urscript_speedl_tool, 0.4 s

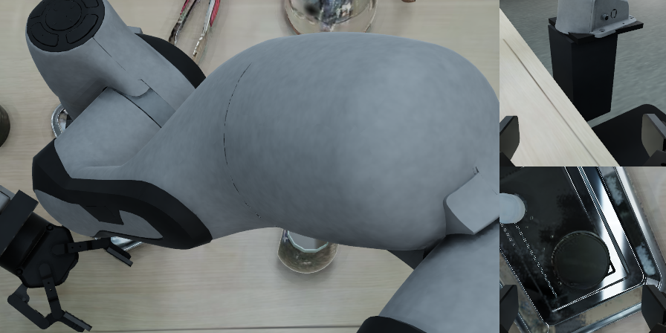R -152 775 303, 1 100 2, 100 -1 -2, 85. L -181 794 118, 81 37 -46, -49 0 -87, 85. Camera 893, 0 94 34, 100 0 0

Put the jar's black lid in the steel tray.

speedl(in_tool([-0.001, 0.001, 0.003, 0.00, 0.00, 0.01]), a=5) # right
rq_move(0) # right
speedl(in_tool([0.000, 0.000, 0.000, 0.00, 0.00, 0.00]), a=5) # left
rq_move(0) # left
